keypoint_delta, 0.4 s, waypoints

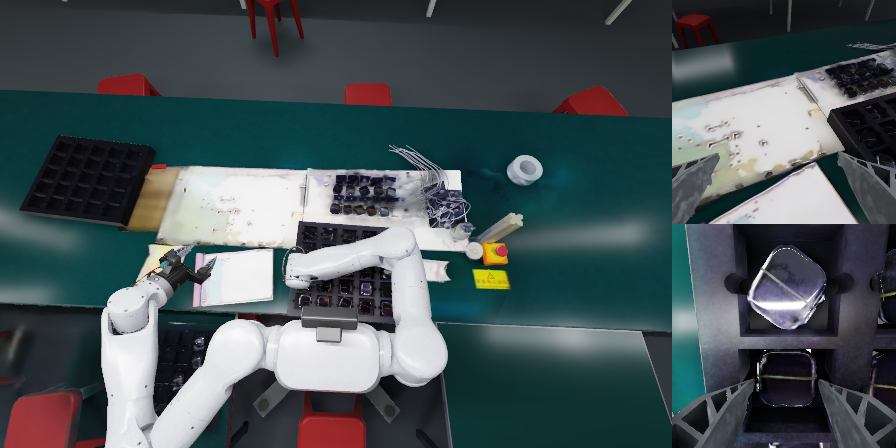R -105 1174 175, 0 100 0, 100 0 -8, 44. L -396 915 224, 35 59 73, 91 -3 -41, 83. Camera 1231, 1 94 33, 100 -1 0

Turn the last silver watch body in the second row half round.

R500503499506500499495500503
